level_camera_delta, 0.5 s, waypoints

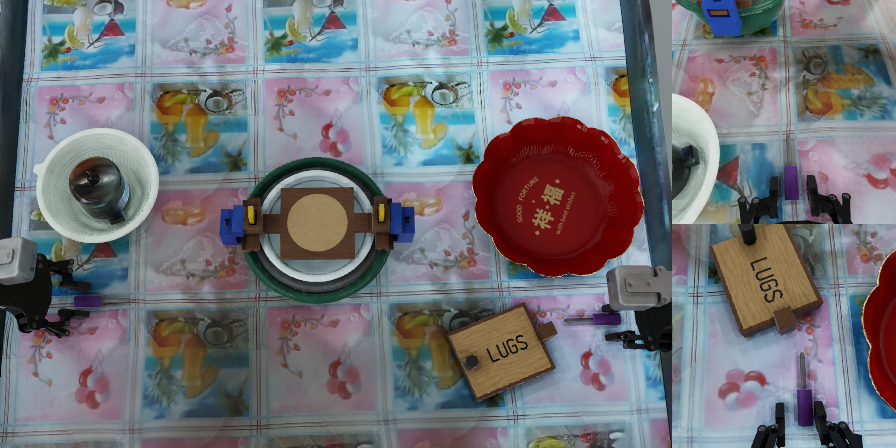R 336 1069 214, -51 86 -2, -4 0 100, 27. L -311 1066 240, 72 69 2, 3 -1 -100, 27. Camera 1089, 0 95 30, 100 0 0

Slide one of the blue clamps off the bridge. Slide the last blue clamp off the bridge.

R465439522500501504501 L519440516501500505502
